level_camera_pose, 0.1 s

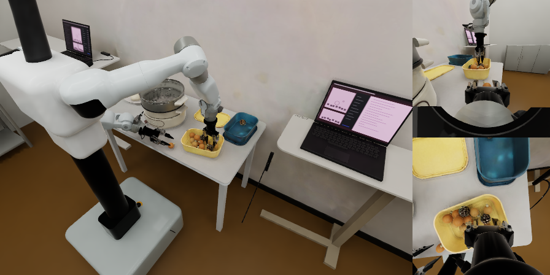R 26 865 880, 0 100 0, 77 0 -64, 53. L -212 865 908, 92 31 -23, -24 1 -97, 57. Camera 913, 0 68 74, 100 0 0
R507716470500600500577500436053 L447716477592531477476501403057

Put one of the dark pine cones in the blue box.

R507719470500600500577500436054 L445710476592531477475500403058
